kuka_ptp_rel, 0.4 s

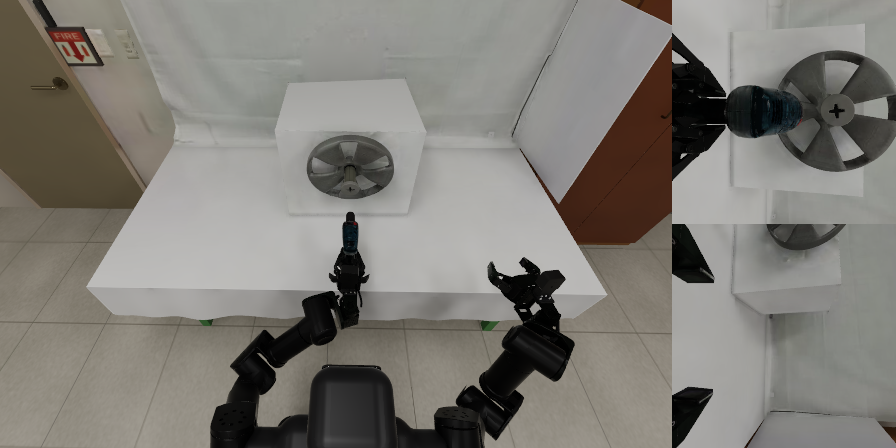R joints -23 -26 -39 -128 -5 75 48, 499 -495 186, 99 14 -3, 14 -99 -6, 102. L joints -40 12 -47 -117 50 40 73, 561 -24 129, 100 -1 0, -1 -100 0, 33. Camera -58 11 992, 65 1 -76, 0 -100 -1

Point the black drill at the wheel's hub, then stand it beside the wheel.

L: PTP_REL {A1 0.35, A2 5.99, A3 3.90, A4 -0.49, A5 2.03, A6 -1.38, A7 -5.24}
L: GRIP(0.0)
